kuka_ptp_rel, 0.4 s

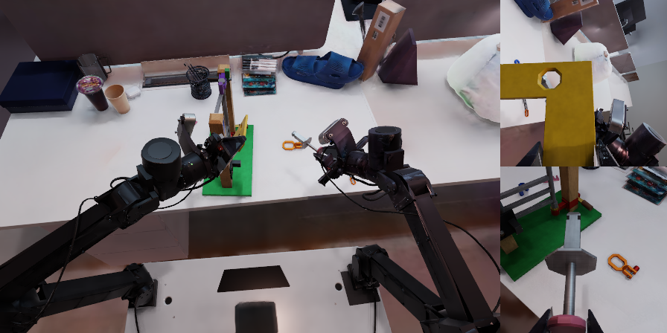R joints 6 47 53 -40 -25 -20, 260 -192 241, 67 52 -53, 63 -78 4, 20. L joints -56 58 63 -17 -3 -72, 224 16 355, 60 -77 -22, -10 -35 93, 33. Camera -145 8 863, 52 -3 -85, -8 -100 -2

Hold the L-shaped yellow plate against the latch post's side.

R: PTP_REL {A1 4.98, A2 24.63, A3 19.61, A4 -8.66, A5 -17.08, A6 -18.97}
R: GRIP(0.0)
L: PTP_REL {A1 10.62, A2 -2.42, A3 -11.85, A4 17.93, A5 8.93, A6 -12.23}
L: GRIP(0.0)
